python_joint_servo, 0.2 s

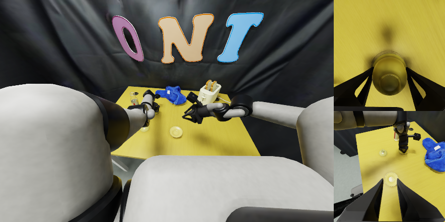R joints -32 76 -49 -146 51 31 -7, 403 -39 240, 35 68 -64, 89 -46 0, 32. L joints -35 -10 15 -41 -56 38 -53, 662 175 27, 28 -21 -94, -59 -80 0, 77. Torso joints 641. Base. Camera 62 61 620, 70 0 -72, 1 -100 0
right.servo_j([-0.554, 1.323, -0.857, -2.546, 0.887, 0.539, -0.120])
right.gripper.move(0.032)
left.servo_j([-0.619, -0.177, 0.267, -0.714, -0.973, 0.659, -0.917])
left.gripper.move(0.077)
torso.move(0.641)
base.move(0.000, 0.000, 0.000)

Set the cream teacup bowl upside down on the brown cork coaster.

right.servo_j([-0.570, 1.331, -0.849, -2.555, 0.905, 0.543, -0.120])
right.gripper.move(0.033)
left.servo_j([-0.628, -0.178, 0.267, -0.716, -0.973, 0.659, -0.923])
left.gripper.move(0.036)
torso.move(0.635)
